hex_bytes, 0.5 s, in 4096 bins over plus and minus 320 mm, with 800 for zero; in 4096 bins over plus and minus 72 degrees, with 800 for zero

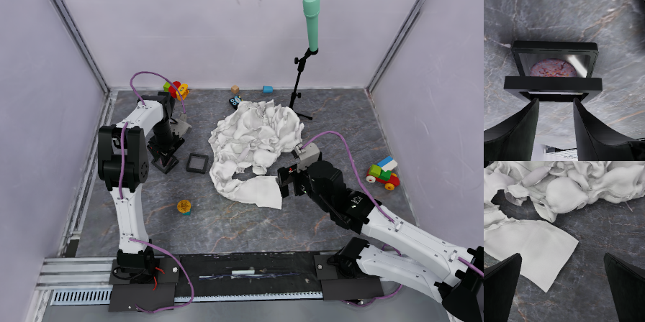R 163 737 391, -40 45 80, 89 -1 45, 86. L -269 863 508, -5 100 -6, 82 1 -58, 35. Camera 902, 2 86 51, 100 -2 0

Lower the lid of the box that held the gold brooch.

8008008008008008000007FF8018007FF8007FD99A
